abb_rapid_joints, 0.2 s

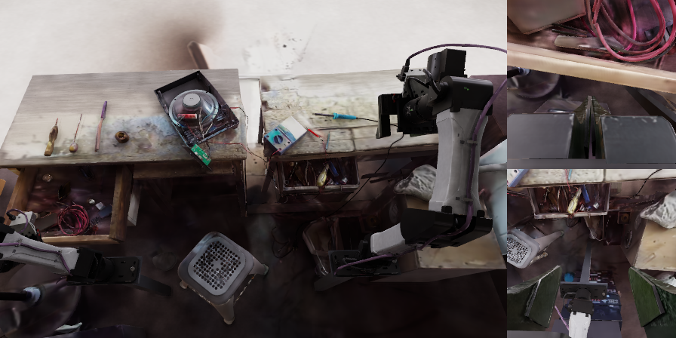R joints -10 86 110 -87 -5 -10, 279 -439 313, 47 1 -88, 3 -100 0, 87. L joints 84 105 34 -8 33 71, 91 652 -59, 56 11 -82, 18 -98 -1, 0. Camera -152 -49 933, 47 -2 -88, -3 -100 0
T_ROB_R: MoveAbsJ [-10.1,85.8,109.6,-86.5,-5.2,-10.1], vmax, fine, tool0;
T_ROB_R: g_MoveTo 87.0;
T_ROB_L: MoveAbsJ [84.0,104.6,34.3,-8.4,33.2,70.6], vmax, fine, tool0;
T_ROB_L: g_MoveTo 0.0;

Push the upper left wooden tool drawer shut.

T_ROB_L: MoveAbsJ [84.0,109.1,32.1,-2.1,33.0,69.5], vmax, fine, tool0;
